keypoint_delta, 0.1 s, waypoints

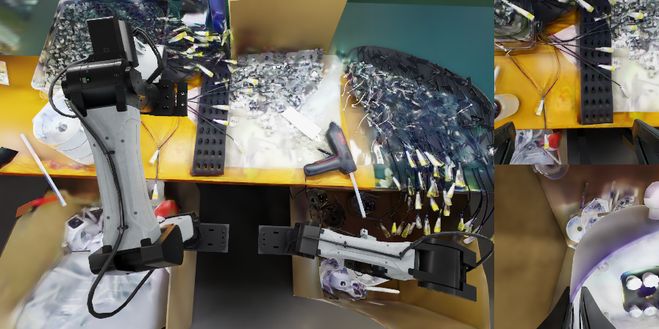R 379 1037 -28, -2 100 0, 94 2 -34, 9. L -188 524 318, 2 89 45, 100 -1 -4, 98. Camera 829, 0 95 31, 100 0 0

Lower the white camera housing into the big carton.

R503522497511500496494499501 L500500500505499500496499501
